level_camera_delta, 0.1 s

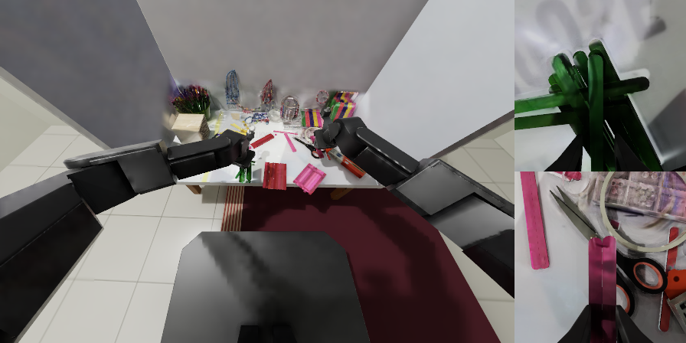R 250 453 396, -7 90 42, 99 0 16, 17. L -57 499 324, 7 99 14, 90 -1 -43, 23. Base. Camera 528, 0 86 51, 100 0 0

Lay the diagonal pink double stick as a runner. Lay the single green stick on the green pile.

R500500500500500500495 L500500500500500500505 B500500500
